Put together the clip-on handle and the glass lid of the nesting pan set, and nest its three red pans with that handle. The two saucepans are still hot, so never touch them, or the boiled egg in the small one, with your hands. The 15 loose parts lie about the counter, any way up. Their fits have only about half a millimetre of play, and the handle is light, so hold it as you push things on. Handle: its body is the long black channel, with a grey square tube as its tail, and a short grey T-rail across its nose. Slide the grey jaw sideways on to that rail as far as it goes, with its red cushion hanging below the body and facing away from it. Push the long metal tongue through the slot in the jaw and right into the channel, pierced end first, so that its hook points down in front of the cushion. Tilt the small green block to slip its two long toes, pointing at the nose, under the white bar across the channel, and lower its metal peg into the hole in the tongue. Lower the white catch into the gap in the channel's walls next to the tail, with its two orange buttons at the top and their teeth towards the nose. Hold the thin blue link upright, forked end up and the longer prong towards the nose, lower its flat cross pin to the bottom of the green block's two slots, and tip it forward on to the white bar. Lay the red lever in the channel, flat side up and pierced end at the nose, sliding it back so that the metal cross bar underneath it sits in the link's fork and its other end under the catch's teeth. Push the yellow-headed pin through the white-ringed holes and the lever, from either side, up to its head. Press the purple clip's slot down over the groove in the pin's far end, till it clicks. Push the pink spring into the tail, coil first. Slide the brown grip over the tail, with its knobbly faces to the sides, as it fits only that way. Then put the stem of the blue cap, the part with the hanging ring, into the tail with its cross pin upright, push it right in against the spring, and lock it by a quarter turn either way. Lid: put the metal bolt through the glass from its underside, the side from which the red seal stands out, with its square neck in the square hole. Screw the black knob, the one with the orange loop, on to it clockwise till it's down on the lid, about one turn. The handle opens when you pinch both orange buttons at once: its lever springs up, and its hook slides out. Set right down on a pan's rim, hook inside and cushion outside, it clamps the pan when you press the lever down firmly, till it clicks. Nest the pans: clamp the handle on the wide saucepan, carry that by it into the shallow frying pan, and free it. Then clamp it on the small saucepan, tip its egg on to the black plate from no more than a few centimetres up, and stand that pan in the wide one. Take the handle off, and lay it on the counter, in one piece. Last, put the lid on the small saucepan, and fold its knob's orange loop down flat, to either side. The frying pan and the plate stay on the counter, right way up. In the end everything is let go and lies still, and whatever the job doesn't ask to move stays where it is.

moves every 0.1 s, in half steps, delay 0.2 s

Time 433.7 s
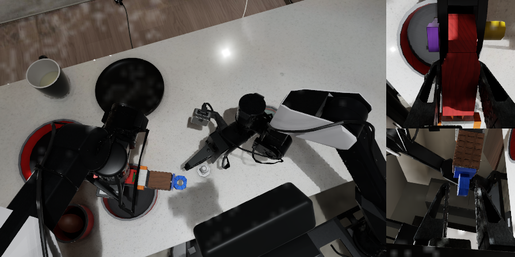C572 R497648274421489440488599498024 L458649270480598501509501600034

R505504502
R504502502
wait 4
R500500500500500500500 L495508511500512500490
L490518522500524500490
L490524528502526501490
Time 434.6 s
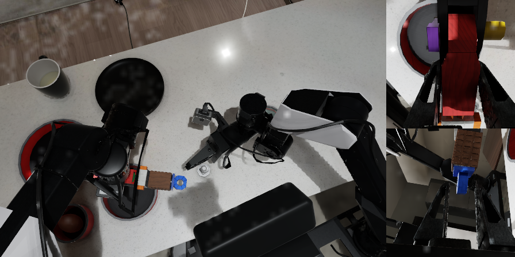C572 R498648275421489440489599498024 L458650271480598501513502599034

L492526527500526500490
L495518515498516499490
L496516514499512502490
L497516516500516500490
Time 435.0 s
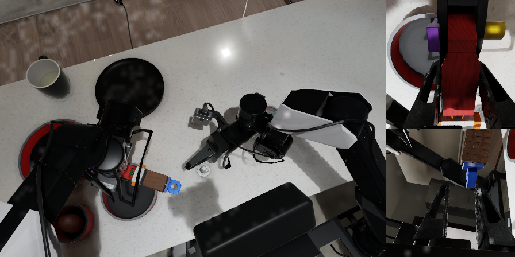C572 R498648275421489440489599498024 L456653276480598506531501595034

L499518517500518500490
L498512510500510500490
L499512508500508500490
L498512510499510502490
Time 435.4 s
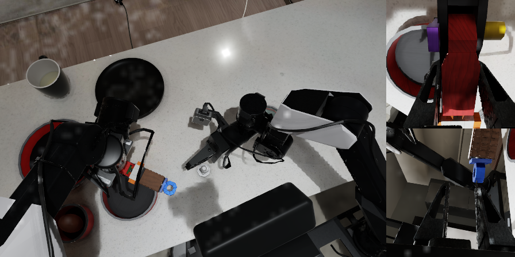C572 R498648275421489440489599498024 L455655278480598508540500592034

L499512513499512502490
L499514513500512500490
L499510513500510500490
L499506506
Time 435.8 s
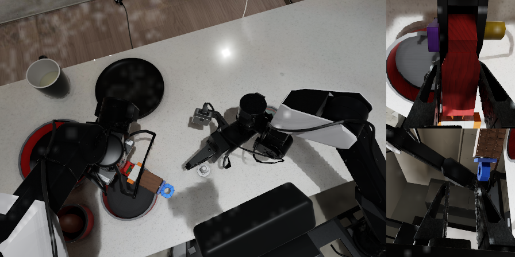C572 R498648275421489440489599498024 L455656280479597510547501588034

L504506502
L502504501
hold
hold
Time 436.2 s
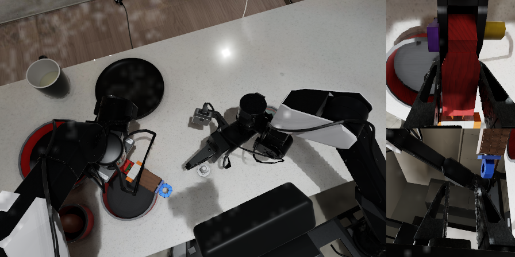C572 R498648275421489440489599498024 L454657281479597510549502587034

hold
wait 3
R509490509511510505534 L503498499501486498490
R517478516522522510534 L503498499503474499490
R520472518525528509521 L502498496502472501490
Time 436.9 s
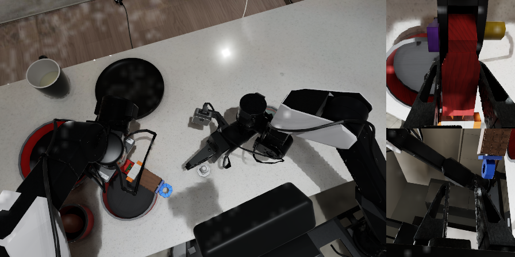C572 R498648275420490441487599501037 L454657281479597509546501589034

R518472514525526507505 L500500496499472502490
R512478508526524505500 L501500498499484502490
R507484503526522505500
R505488498527522503500
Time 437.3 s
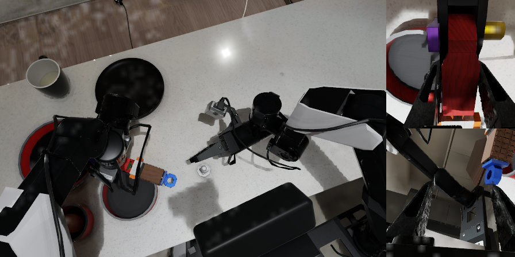C572 R501643278410495456483596523058 L454657280478597506529501596034

R500490496530520502500
R499492493530518501500
R497494492529518498500
R496498489529518498500
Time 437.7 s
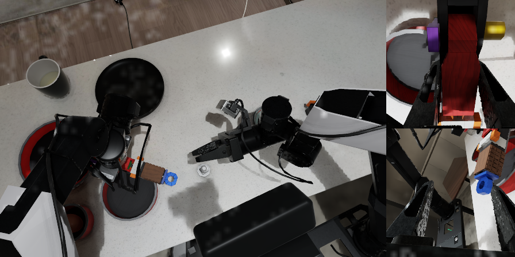C572 R501642280405501470487588546058 L454657281478597506529501596034

R494498489530516496500
R495502487531514494500
R497500488531514494500
R498502486530514492500
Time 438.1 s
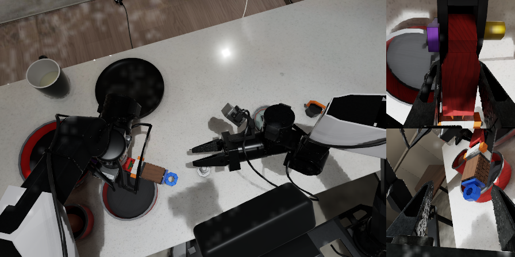C572 R500643279402510484497575566058 L454657281478597506529501596034

R496506485530514492500
R495506482531512490500
R495510482531510490500
R491510481532508488500
